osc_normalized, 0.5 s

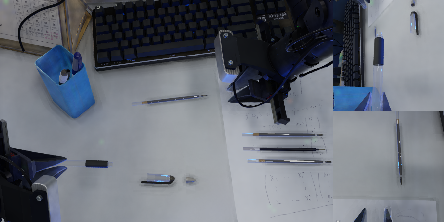R 428 -67 54, -1 64 -76, 100 8 5, 17. L 286 188 98, 56 -68 -47, -62 3 -79, 10. Camera -5 0 715, 52 5 -85, 1 -100 -6

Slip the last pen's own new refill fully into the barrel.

[0.104, 0.339, -0.023, -0.082, -0.030, 0.066, 0.59, -0.001, 0.000, 0.006, -0.002, -0.002, 0.000, 1.00]
